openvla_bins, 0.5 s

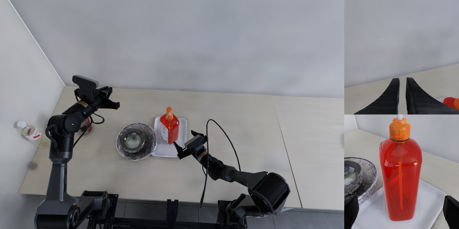R 57 114 960, -55 -50 67, 82 -48 31, 99. L -235 -89 740, 32 -54 78, 94 30 -17, 9. Camera 1055, 1 -54 -84

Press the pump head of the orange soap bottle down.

done
